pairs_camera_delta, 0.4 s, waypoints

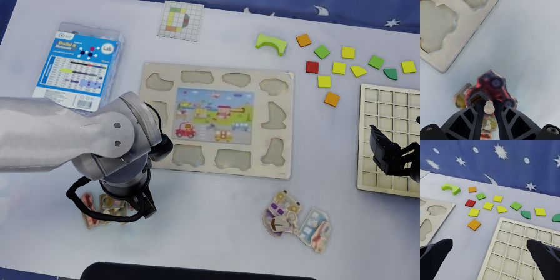R 311 -16 707, -18 -55 82, 98 -18 10, 82. L -142 91 748, -7 39 92, 58 77 -28, 10. Camera 794, 0 -33 -94

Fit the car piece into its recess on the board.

L: position x=+9 y=-39 z=+13 rotation rx=+1.4 ry=+6.4 rz=+23.9 grip=-10
